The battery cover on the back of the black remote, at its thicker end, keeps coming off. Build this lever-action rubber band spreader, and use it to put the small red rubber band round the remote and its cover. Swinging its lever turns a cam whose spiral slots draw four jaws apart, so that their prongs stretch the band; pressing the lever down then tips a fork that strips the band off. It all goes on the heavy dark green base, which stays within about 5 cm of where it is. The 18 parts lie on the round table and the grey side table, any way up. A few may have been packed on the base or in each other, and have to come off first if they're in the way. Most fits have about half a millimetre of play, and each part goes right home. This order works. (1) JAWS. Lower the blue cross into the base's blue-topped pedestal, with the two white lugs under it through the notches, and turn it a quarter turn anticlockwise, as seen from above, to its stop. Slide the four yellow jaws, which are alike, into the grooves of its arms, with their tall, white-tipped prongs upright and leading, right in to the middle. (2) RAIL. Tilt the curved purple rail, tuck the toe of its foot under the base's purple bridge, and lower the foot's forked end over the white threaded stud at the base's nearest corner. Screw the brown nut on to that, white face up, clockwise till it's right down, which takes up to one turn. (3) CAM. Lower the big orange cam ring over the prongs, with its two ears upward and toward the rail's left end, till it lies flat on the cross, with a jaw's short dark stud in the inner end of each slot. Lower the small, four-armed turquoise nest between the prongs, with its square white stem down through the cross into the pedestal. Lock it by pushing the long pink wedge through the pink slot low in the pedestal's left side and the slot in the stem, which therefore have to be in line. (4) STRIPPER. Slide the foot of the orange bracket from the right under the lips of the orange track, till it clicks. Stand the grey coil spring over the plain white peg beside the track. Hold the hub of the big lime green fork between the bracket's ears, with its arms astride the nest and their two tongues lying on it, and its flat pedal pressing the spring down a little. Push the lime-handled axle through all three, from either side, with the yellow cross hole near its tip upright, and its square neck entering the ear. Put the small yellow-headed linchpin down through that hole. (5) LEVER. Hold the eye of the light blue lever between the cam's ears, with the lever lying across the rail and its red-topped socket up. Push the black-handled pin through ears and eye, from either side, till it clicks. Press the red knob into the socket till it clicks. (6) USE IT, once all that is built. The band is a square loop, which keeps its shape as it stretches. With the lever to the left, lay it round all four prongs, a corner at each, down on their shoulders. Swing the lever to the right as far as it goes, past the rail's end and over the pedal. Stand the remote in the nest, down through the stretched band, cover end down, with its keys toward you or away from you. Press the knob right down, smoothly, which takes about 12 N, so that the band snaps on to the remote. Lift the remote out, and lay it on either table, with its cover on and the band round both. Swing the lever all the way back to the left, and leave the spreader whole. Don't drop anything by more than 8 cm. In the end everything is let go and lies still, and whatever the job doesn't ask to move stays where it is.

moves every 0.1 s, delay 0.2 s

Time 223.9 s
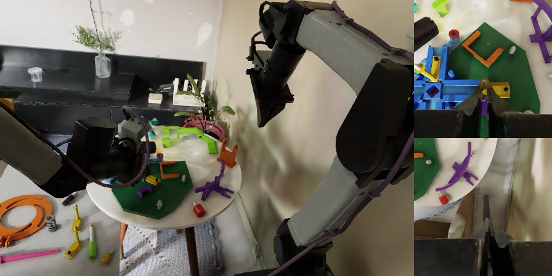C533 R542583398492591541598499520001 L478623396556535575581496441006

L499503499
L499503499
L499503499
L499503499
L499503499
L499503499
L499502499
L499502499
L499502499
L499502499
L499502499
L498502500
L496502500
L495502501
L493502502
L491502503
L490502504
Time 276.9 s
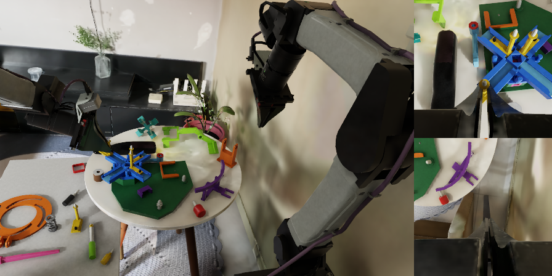C533 R542583398492591541598499520001 L449622415593535513513503401006

L505502495
L508502493499498503495
L508502493498498503495
L508502493498499503495
L508502494496499504495
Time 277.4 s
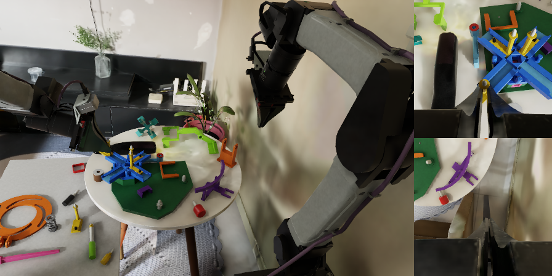C533 R542583398492591541598499520001 L449622415593532515514506401006

L508503494496499504495
L508503494496500504495
L508503494497500504495
L507502493497500503495
L507502493497500503495
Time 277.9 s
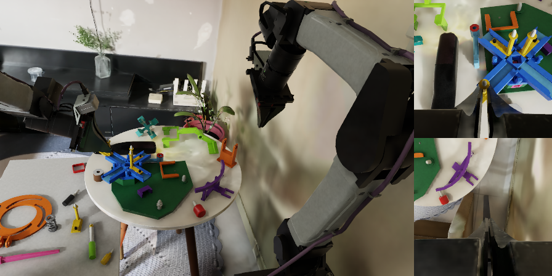C533 R542583398492591541598499520001 L449622415593532515514506401006

L508502493497500503495
L507502494497500503495
L507502494496500503495
L507502494496500503495
L507502494497500503495
